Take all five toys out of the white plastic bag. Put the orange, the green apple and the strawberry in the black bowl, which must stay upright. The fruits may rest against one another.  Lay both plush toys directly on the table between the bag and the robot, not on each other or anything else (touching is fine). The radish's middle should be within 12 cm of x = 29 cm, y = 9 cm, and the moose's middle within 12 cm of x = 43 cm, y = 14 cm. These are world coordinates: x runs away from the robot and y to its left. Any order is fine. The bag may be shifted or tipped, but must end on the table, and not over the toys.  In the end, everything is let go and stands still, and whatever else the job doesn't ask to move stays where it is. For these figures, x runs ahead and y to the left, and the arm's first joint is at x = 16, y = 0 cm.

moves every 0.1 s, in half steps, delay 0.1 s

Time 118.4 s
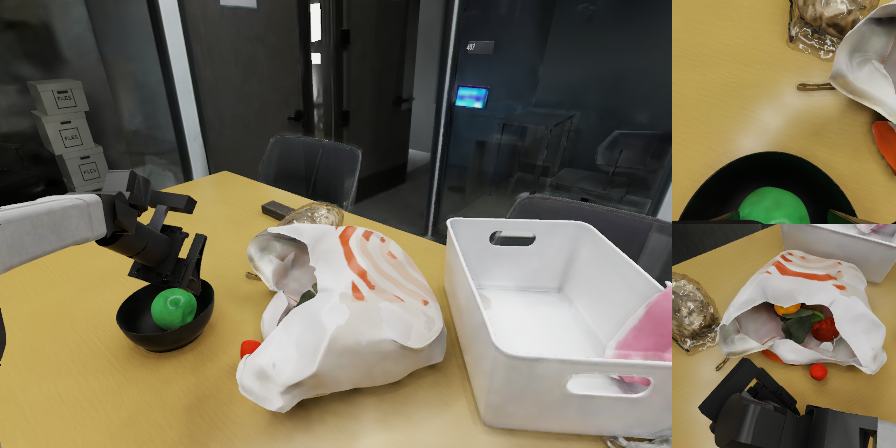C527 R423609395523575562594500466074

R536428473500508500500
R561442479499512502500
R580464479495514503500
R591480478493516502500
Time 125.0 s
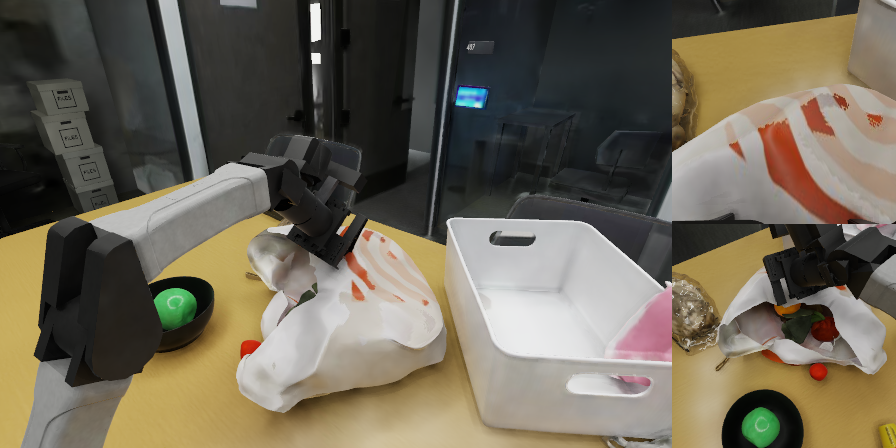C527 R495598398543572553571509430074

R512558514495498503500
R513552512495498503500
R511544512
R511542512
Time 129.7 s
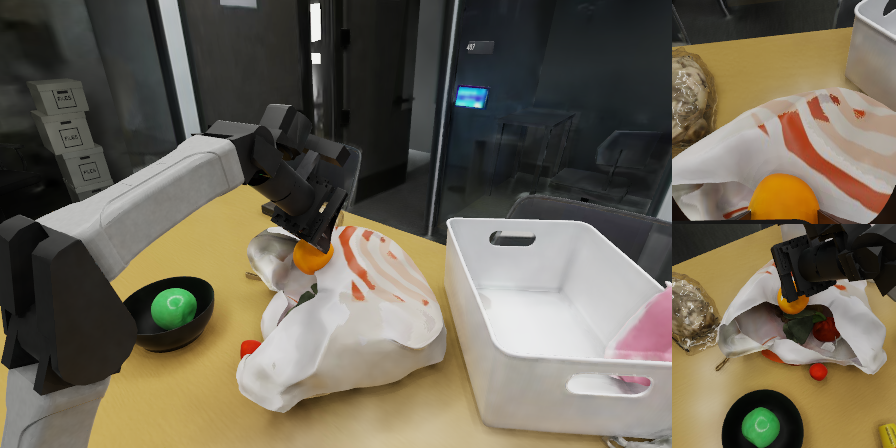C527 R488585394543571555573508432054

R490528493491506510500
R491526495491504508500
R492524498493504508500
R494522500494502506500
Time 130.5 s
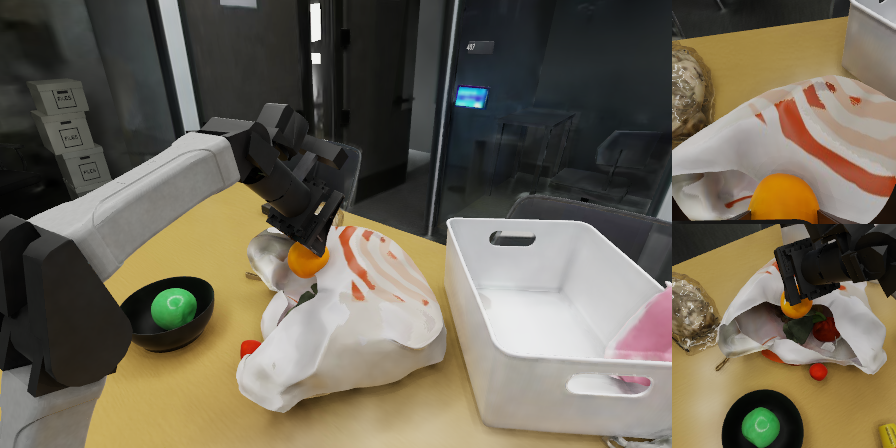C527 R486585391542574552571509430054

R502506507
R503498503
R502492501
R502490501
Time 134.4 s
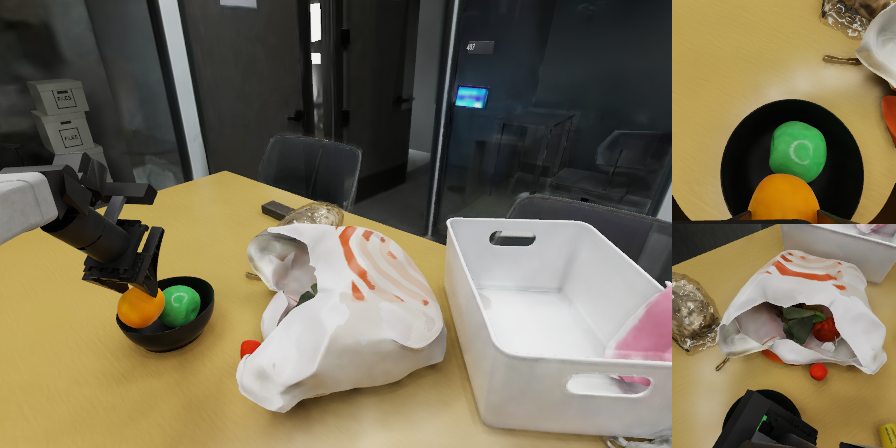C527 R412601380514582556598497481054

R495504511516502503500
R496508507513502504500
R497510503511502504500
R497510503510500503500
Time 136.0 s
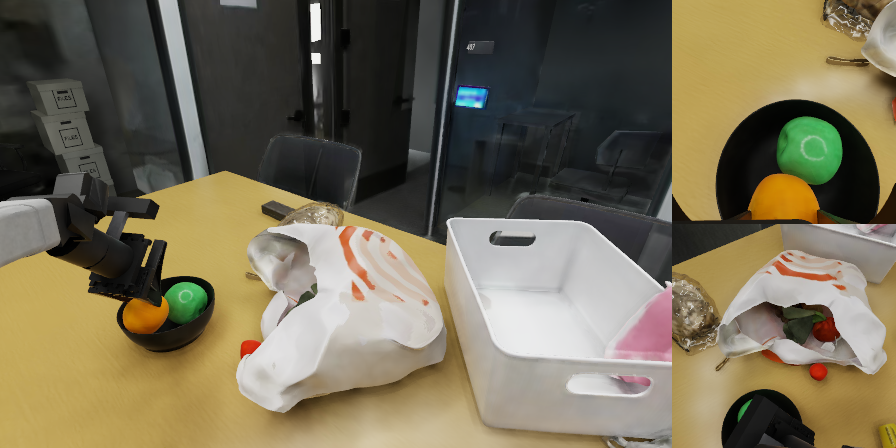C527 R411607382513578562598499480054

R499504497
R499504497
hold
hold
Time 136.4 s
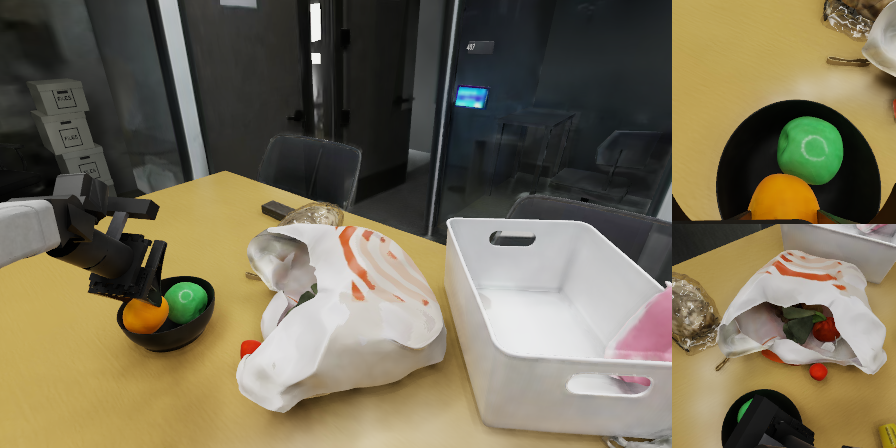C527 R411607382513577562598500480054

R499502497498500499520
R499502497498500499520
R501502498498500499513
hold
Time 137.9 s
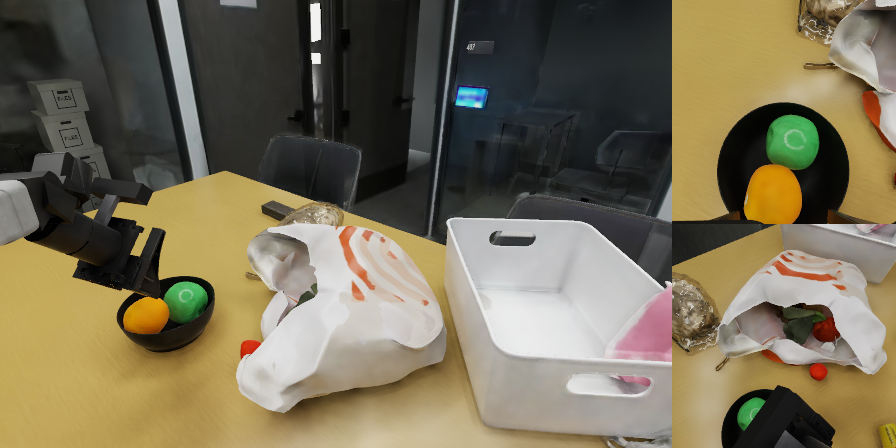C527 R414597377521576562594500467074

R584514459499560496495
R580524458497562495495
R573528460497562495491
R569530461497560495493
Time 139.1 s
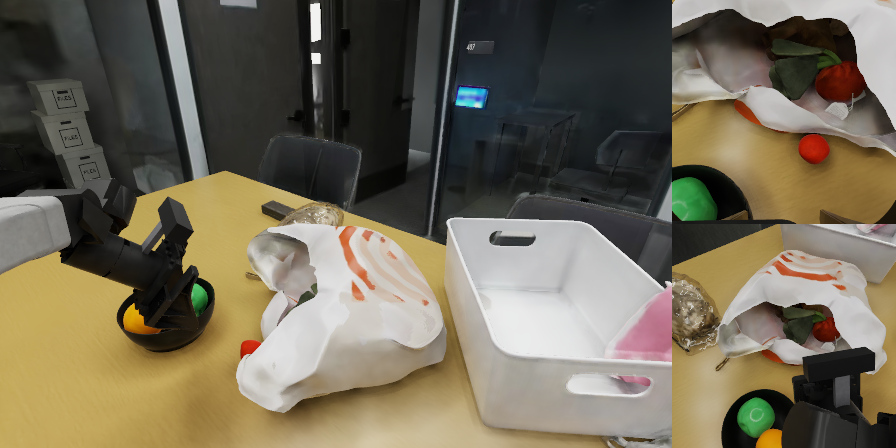C527 R439602367561571536547505412061

R532538477487524496500
R531538476486522498500
R529536475486520498500
R529534473486520498500
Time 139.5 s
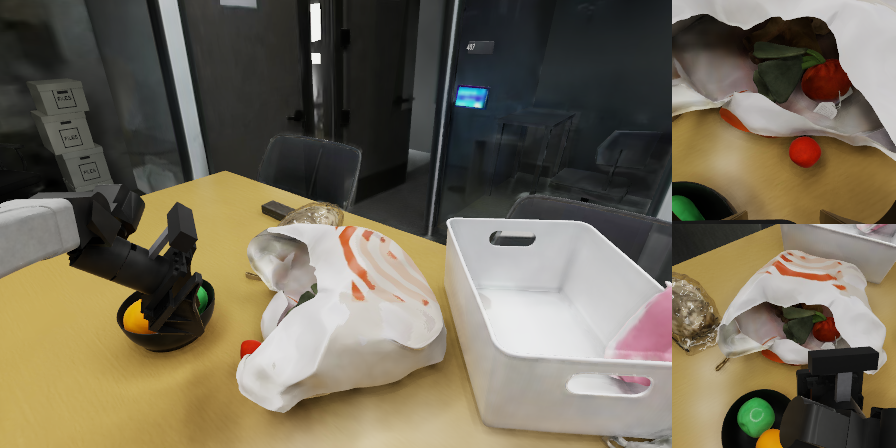C527 R442604366564570531538506408061

R529534475486518498500
R524532478486514498500
R519530479486510498500
R514528481484508497500
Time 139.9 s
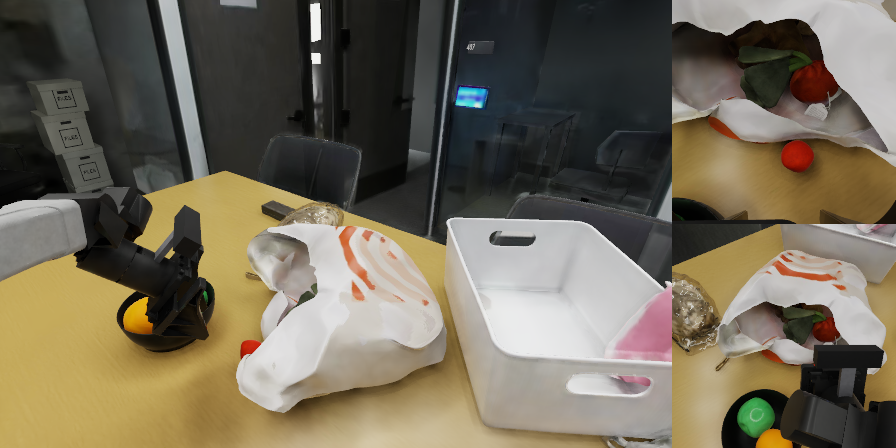C527 R444605365566570527532506406061

R512528481484506497500
R512528483484506497500
R512526483486504498500
R511522485488504498500
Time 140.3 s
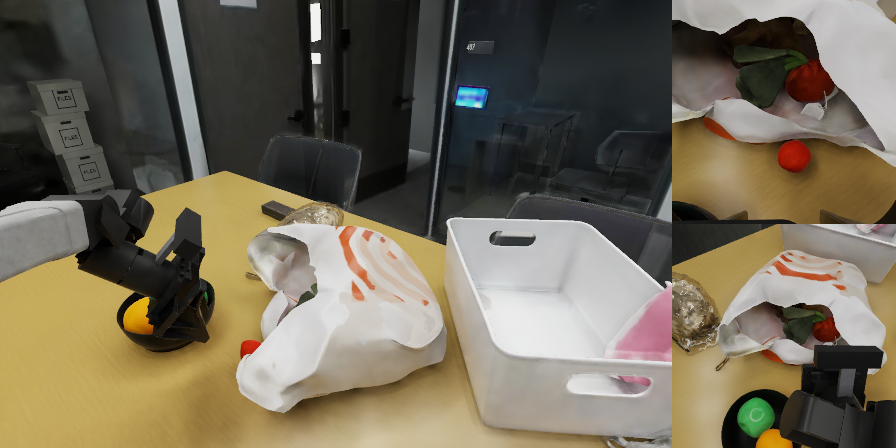C527 R445606365567570525531504405061

R508514488492502500500
R504506495
hold
hold
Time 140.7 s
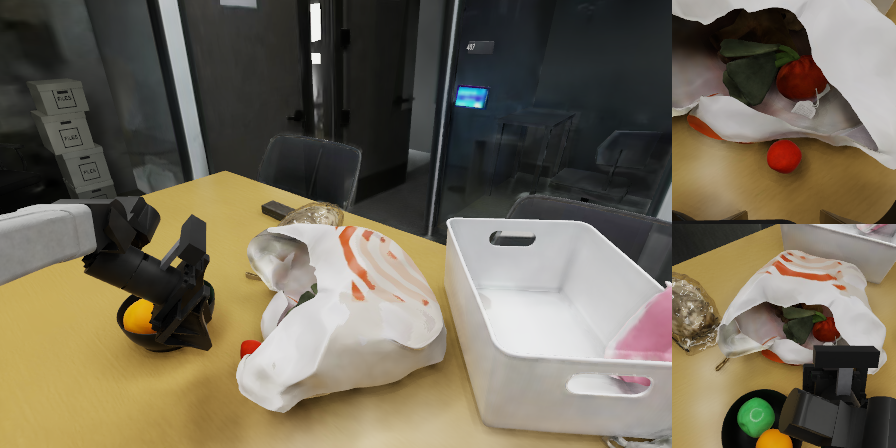C527 R446608363568571521529500404061

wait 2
R517520507500504500500
R533540515500510500500
R548556521502512501500
R552558535507510498500
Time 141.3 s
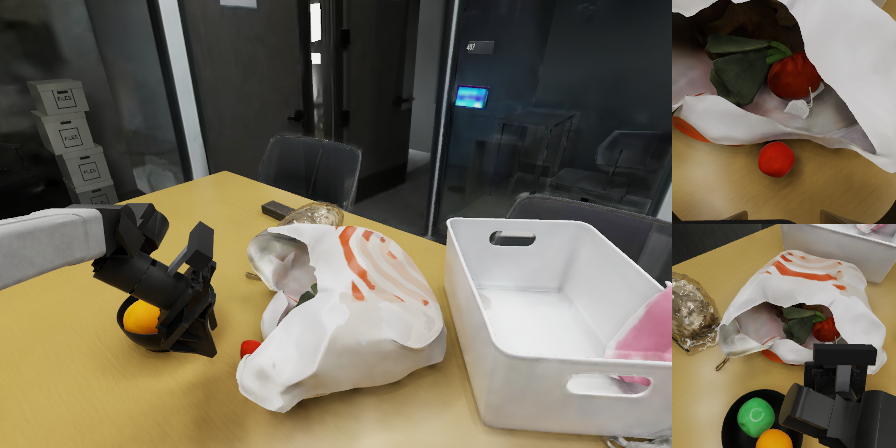C527 R449613361568572515526496403061

R550548543513504498500
R546538548515498498500
R540528548515494498500
R533522548515492498500
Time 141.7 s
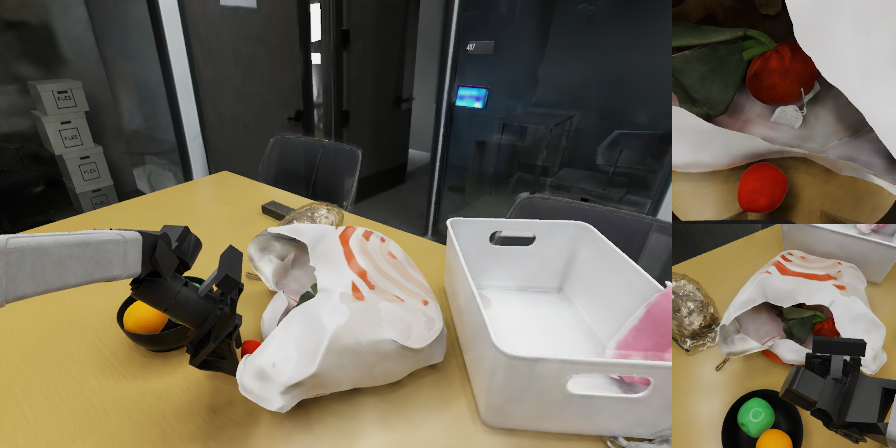C527 R457622362569571509519494402061

R520514544515492500500
R513510540512492502500
R504502535512492502500
R499500531511492504500
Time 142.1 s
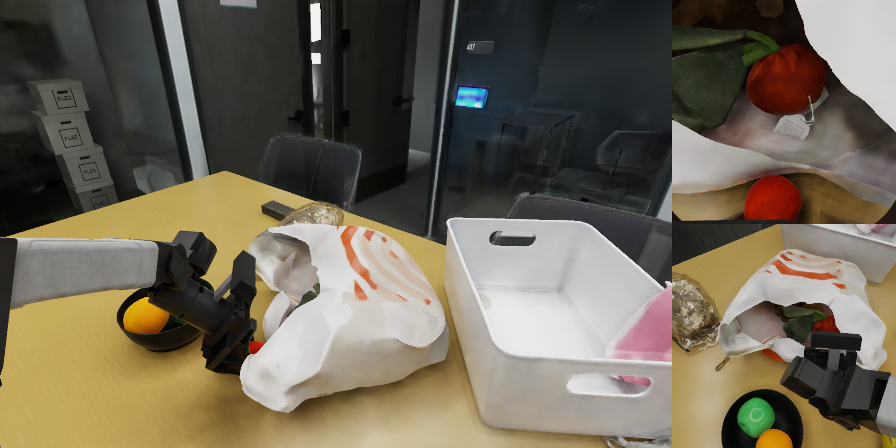C527 R462625364570570510519495402061

R495498528510492503495
R494498525510492503495
R494498525510492503490
R494498525510494503490
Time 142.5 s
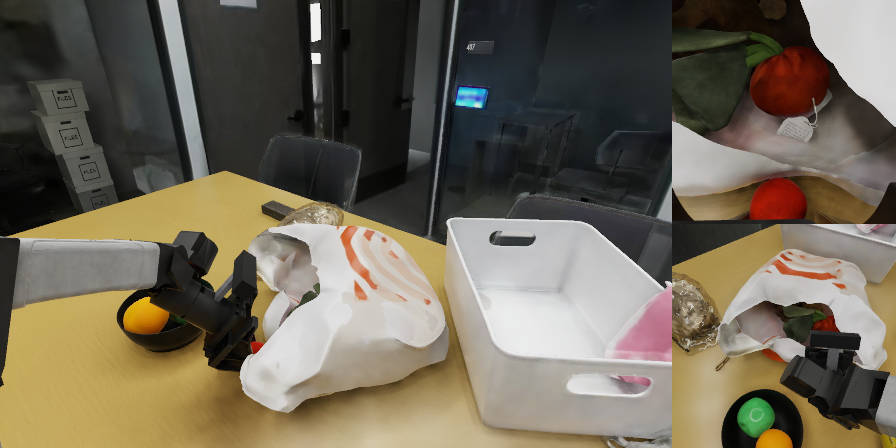C527 R462626365571570511520496402053

R495496522508494502490
R497496518506496502490
R498496512504498501495
R498496508504498501490
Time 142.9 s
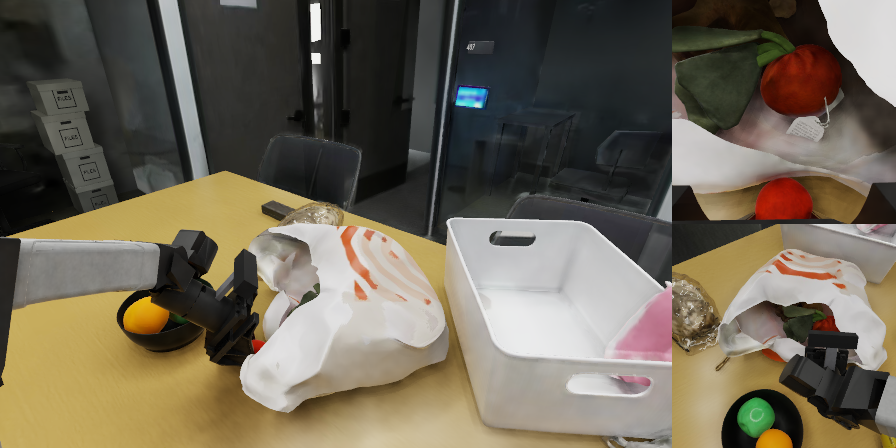C527 R461626367569571515522499402040

R499498504502500501490
R499496502502500501495
R500498500500500500490
R500498500500500500495
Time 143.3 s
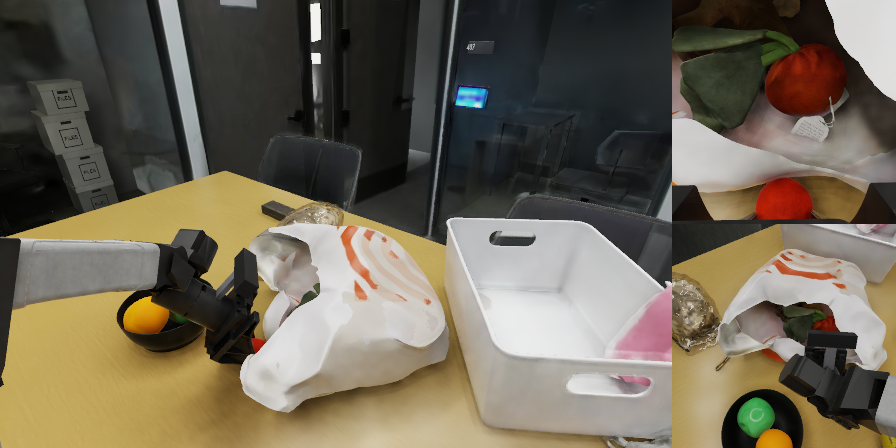C527 R461626368569571516523500403038

R500498500500500500495
R490476497500500500495
R481456494500500500505
R475436492
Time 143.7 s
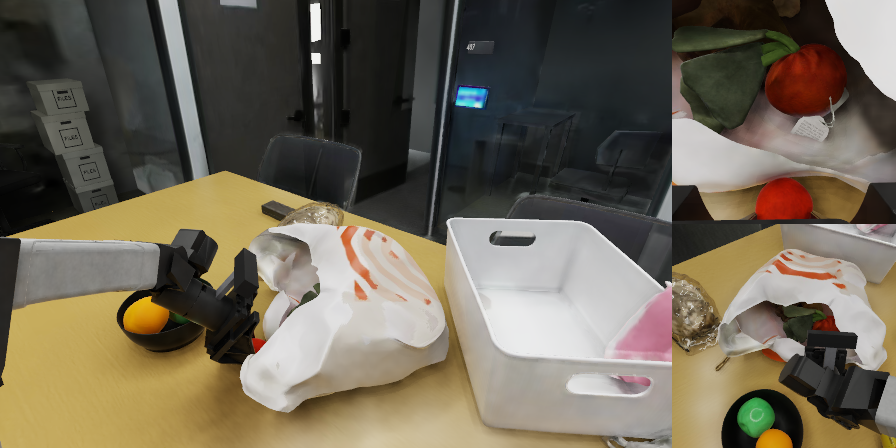C527 R461626367569571516523500403038

R470418489
R467408484
R467404477
R473402471
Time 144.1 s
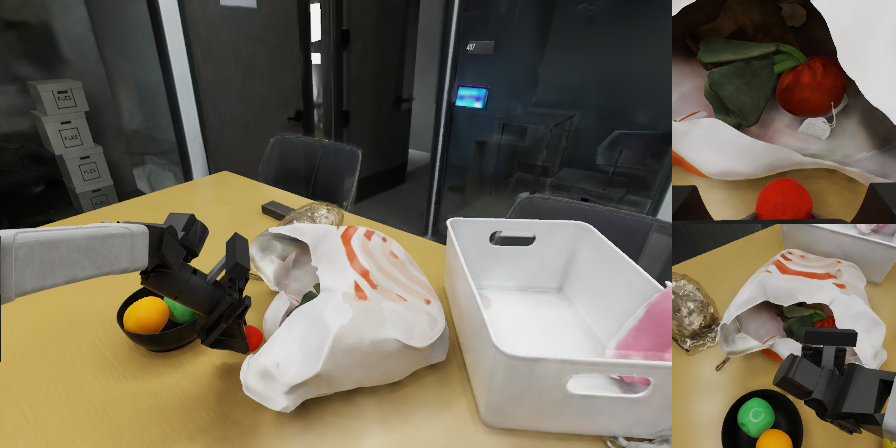C527 R458618369568571517524500403038

R476404469499506497500
R485426468499506497500
R491450468497506497500
R497468468497506495500
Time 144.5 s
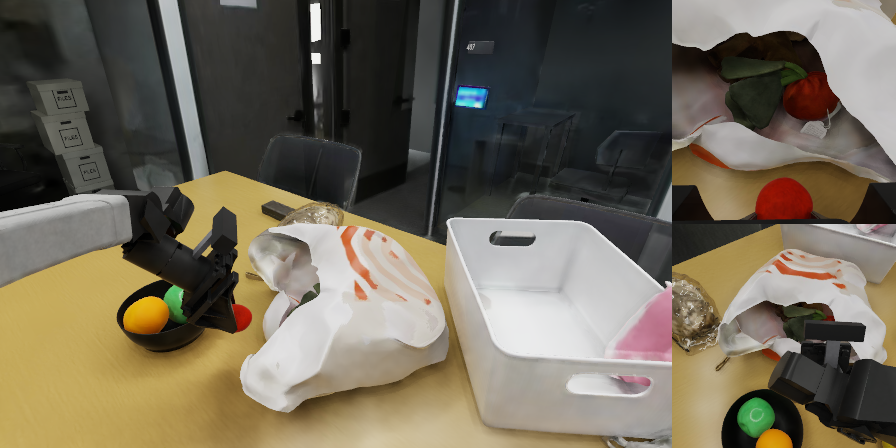C527 R455608370567572518525501403038

R498472472497506495500
R500470479502506494500
R500470481502504494500
R500470485504504495500
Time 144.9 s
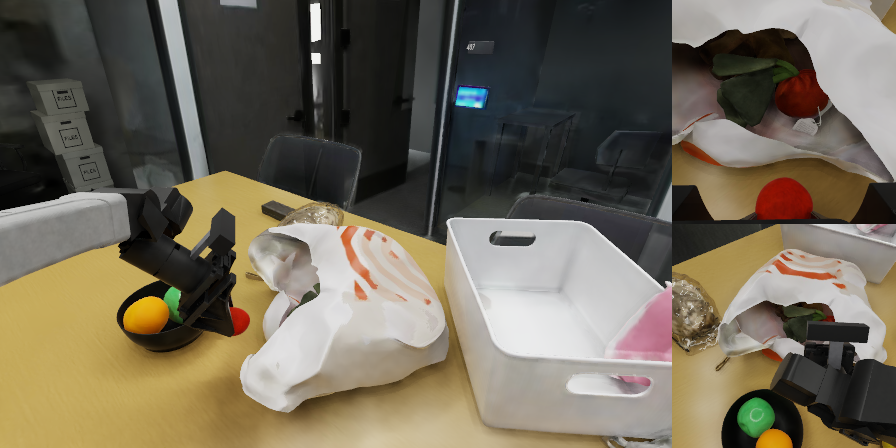C527 R454608367567572515523499403038

R500476492
R503486497
hold
R500504500
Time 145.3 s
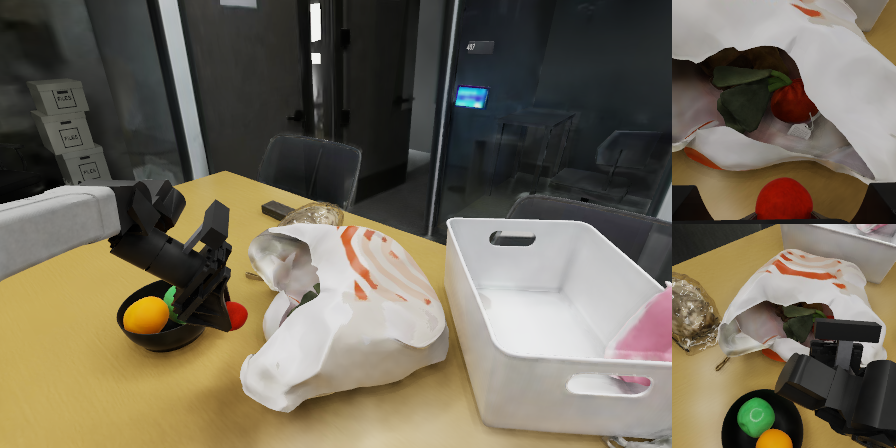C527 R454604365569570516522500402038

R499506502
R499504502
R499504502
R499504502
R499504502
R499504502
R499504502
R499504502
R482502511495484503500
R464500522490470505500
R448498532487456508500
R440496538486448512500
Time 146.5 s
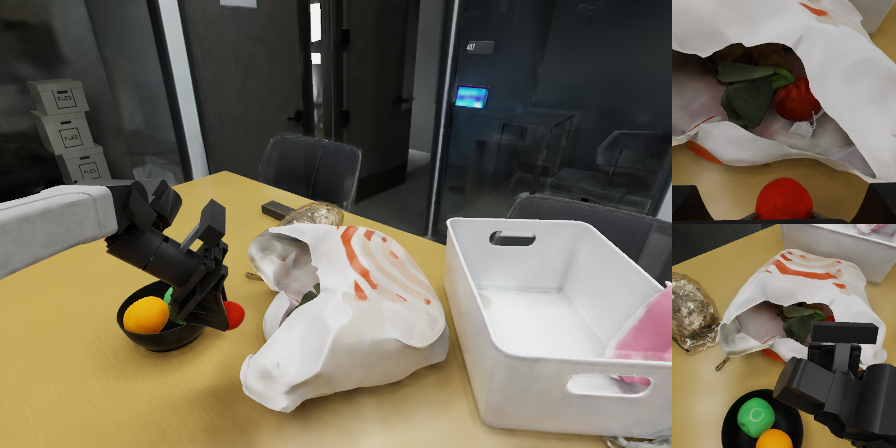C527 R452603366568571518527498404038

R438502539483446514500
R437506541483444514500
R434510542481442513500
R433512542481442515500
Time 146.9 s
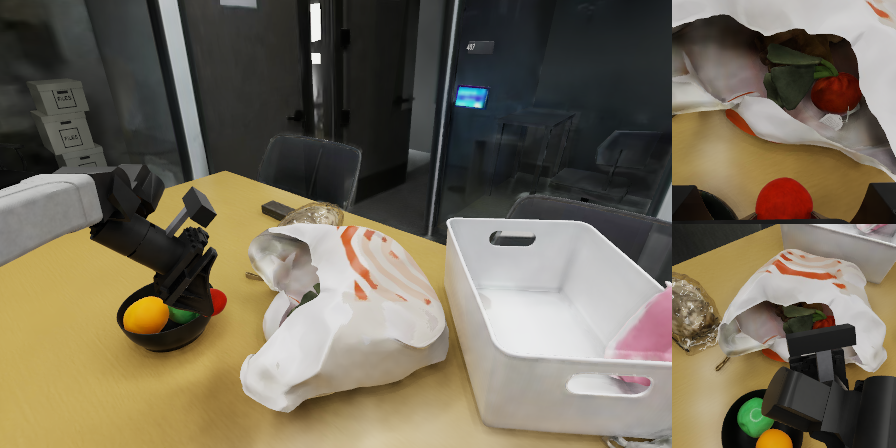C527 R444600371559575529549495413038

R433512542481442515500
R433512540481442515500
R432512536479440512500
R432514531477440512500
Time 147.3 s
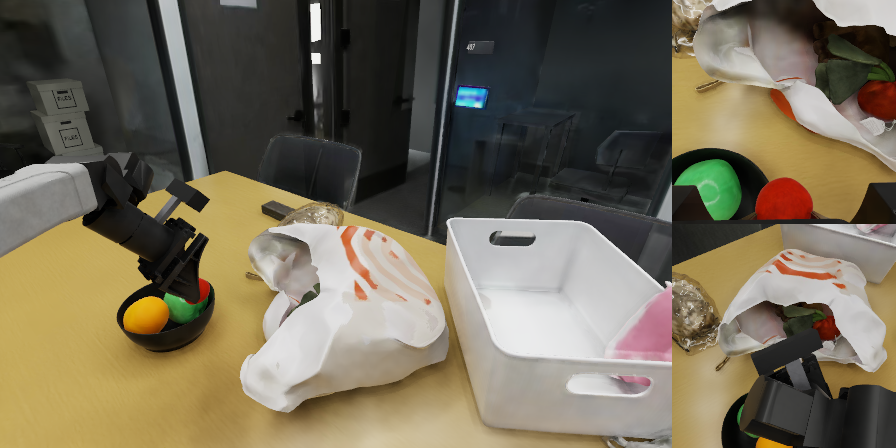C527 R435599378547580538569494428038

R431516527476440511500
R432516525475440513500
R433518521473440513500
R433518519473440513500
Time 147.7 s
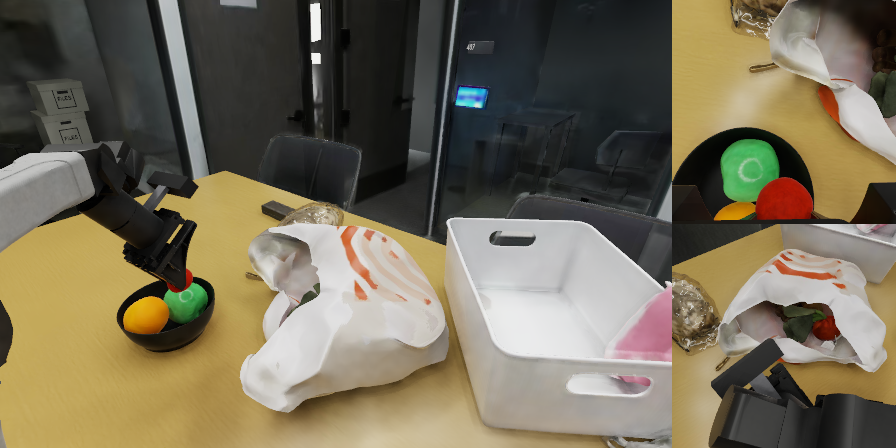C527 R425598384532584543585494448038

R432518517474438511500
R433520515474438511500
R436524511474438511500
R441530509474440511500
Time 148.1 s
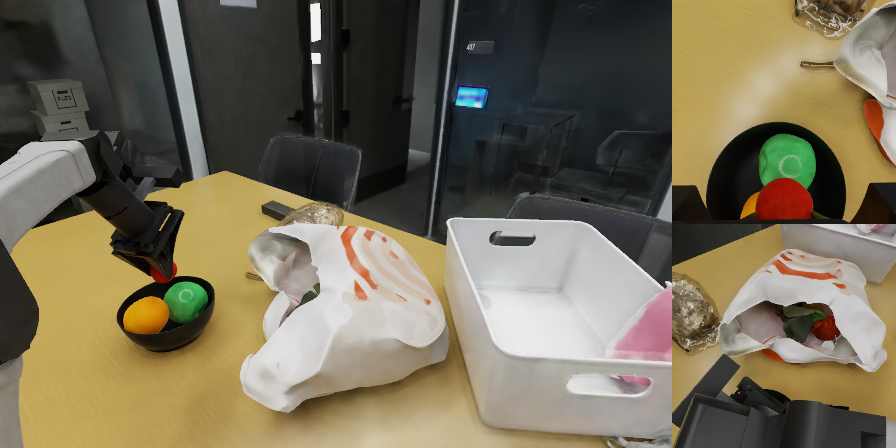C527 R416597389518588544596494472038

R446546506474446511500
R451558504476452509500
R460574500481466507500
R471578497486476506500
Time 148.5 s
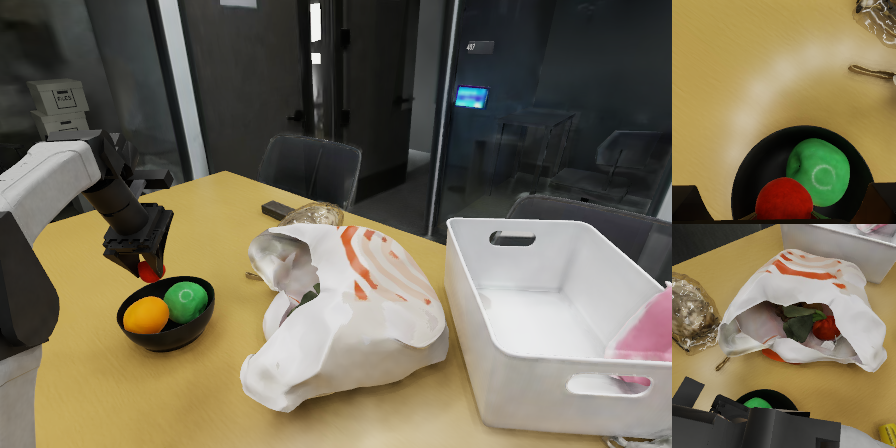C527 R409600392505592540600497494038

R479578500490484505500
R485558508496488505500
R486542517503490505500
R488536519505492506500
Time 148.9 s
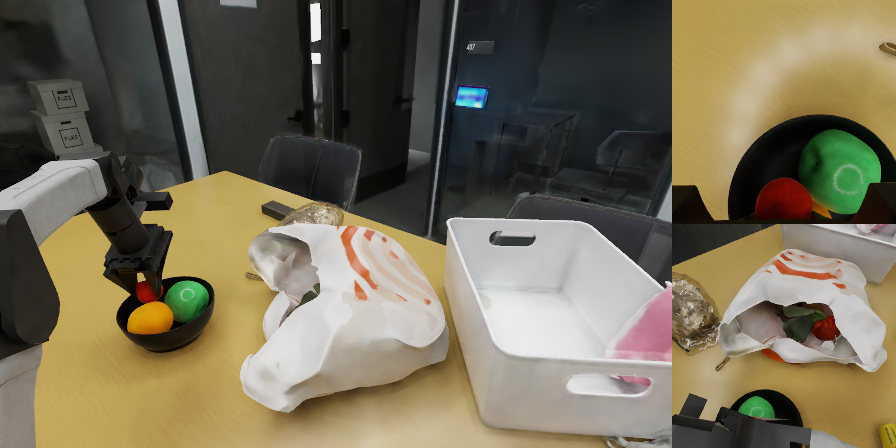C527 R408609389503595532600497499038

R489538515505492506500
R488538513503492505500
R490534513505492504500
R490530512505492504500
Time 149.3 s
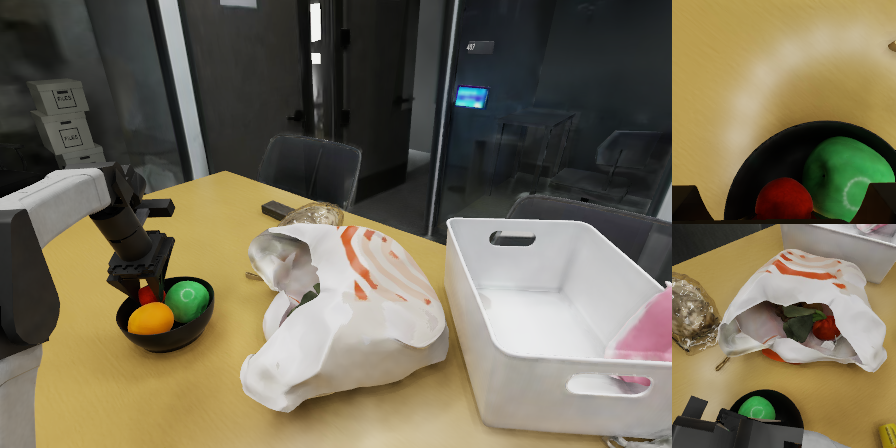C527 R408614390503594533600497499038

R491530510503492503500
R491524510503492503500
R491516510505492504500
R491514508505492504500
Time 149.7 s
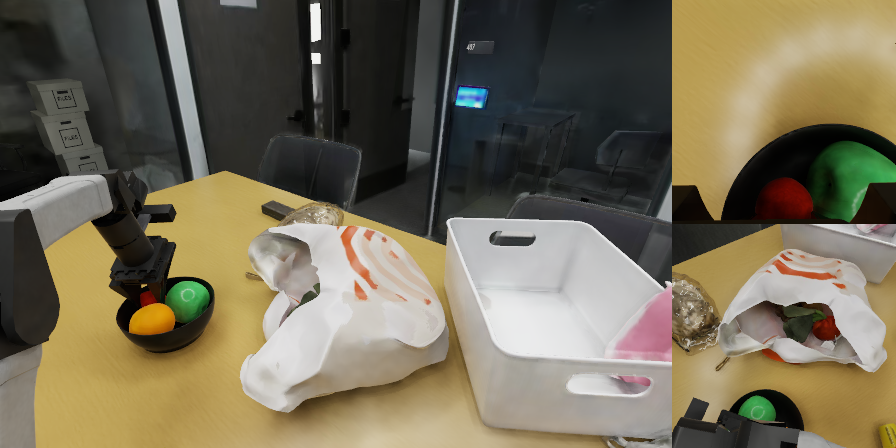C527 R407616391503594533600497500038

R491512508503492503500
R491508508503494503500
R491506508503494503500
R492508506503494503500
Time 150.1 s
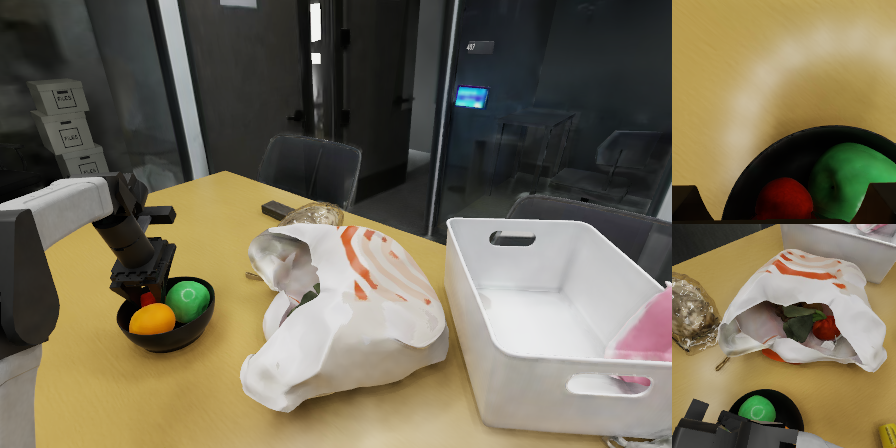C527 R407617391502594533600497500038

R495506503503496503500
R496502501
R497496501
R497490501
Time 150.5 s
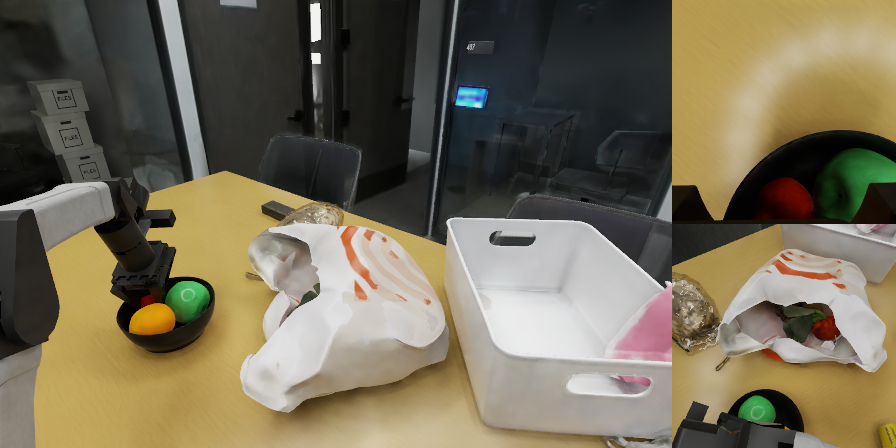C527 R406619391501594533600499502038

R500492500
R501492498
R501492498
R501494498
